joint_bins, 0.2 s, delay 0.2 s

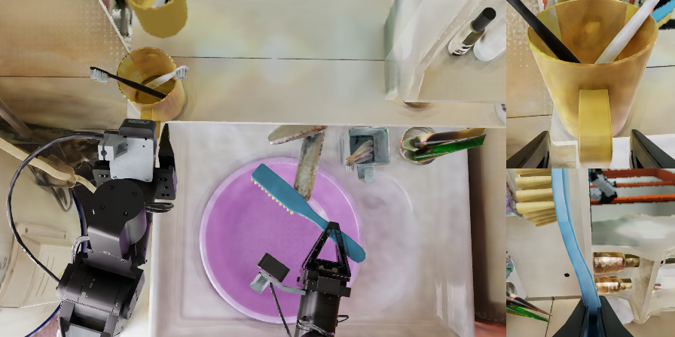R joints 43 72 37 36 53 -88, 345 -110 280, 99 -17 1, -2 -5 100, 7. L joints -15 91 94 -28 -12 -4, 475 156 352, 91 -3 -41, -5 -100 -3, 52. Camera 290 -2 1139, 17 1 -99, 1 -100 -1

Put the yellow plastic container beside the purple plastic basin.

128 128 128 128 128 128 0 127 128 129 126 127 128 91
